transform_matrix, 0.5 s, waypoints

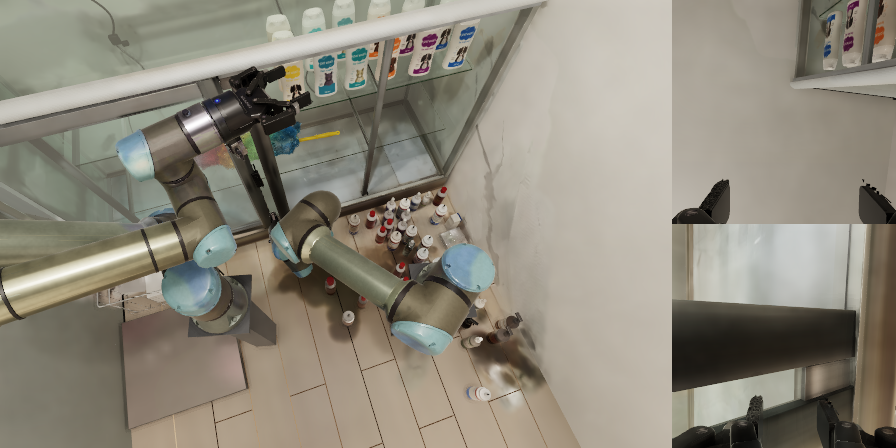R 462 230 254, 73 21 -65, -63 -18 -76, 40. L 296 43 1169, 50 -86 0, 86 50 -9, 87. Camera -210 6 1642, 41 -3 -91, -7 -100 0
right matrix: 0.275 -0.626 0.729 0.462 -0.961 -0.180 0.208 0.230 0.001 -0.758 -0.652 0.254; gripper: 0.040
left matrix: -0.073 0.862 0.502 0.296 -0.045 0.500 -0.865 0.043 -0.996 -0.086 0.003 1.169; gripper: 0.087

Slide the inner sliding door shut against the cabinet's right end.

right matrix: 0.275 -0.625 0.731 0.463 -0.962 -0.178 0.209 0.226 0.000 -0.760 -0.650 0.255; gripper: 0.039
left matrix: -0.073 0.862 0.502 0.296 -0.045 0.500 -0.865 0.043 -0.996 -0.085 0.002 1.169; gripper: 0.088
